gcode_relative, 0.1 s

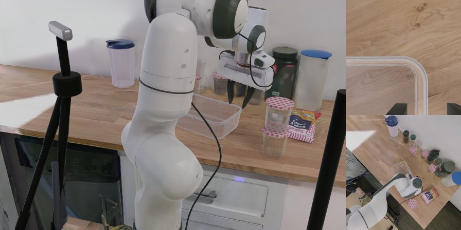R 563 -124 117, 1 9 -100, -39 -92 -9, 50. Camera -612 -202 620, 87 24 -43, 27 -96 0

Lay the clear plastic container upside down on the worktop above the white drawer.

G91 G1 X0.2 Y0.2 Z-6.4 A0.0 B0.0 C0.0 S49.3
